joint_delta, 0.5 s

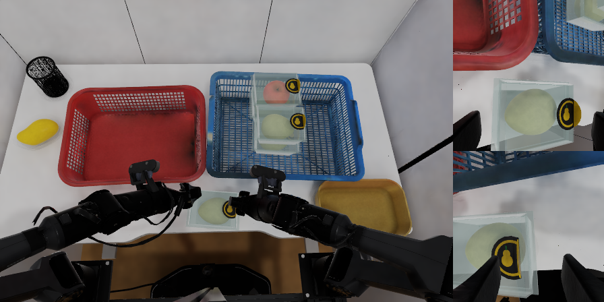R joints 59 71 -34 -17 37 81, 159 -107 133, 32 24 -91, -14 -94 -30, 47. L joints -53 69 -32 -7 15 -49, 180 56 160, 35 -55 -76, -7 -82 57, 84. Camera -21 -21 902, 39 -4 -92, -3 -100 3

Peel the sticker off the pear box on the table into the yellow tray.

R537529492490486526499 L470524496497477482499
